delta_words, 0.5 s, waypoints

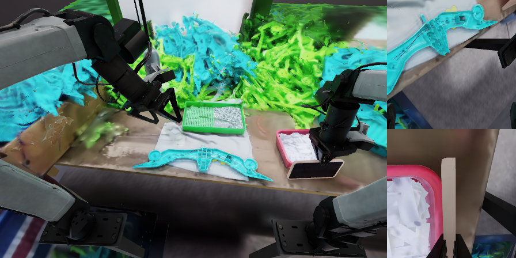R 383 475 274, 14 96 -24, 4 -25 -97, 9. L -78 333 317, 56 82 -11, 70 -54 -46, 97. Camera 553, -1 76 64, 100 1 0

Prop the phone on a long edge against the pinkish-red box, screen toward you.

R left 1 up 2 away 3 tipaway 1 open 19 L right 0 open 1
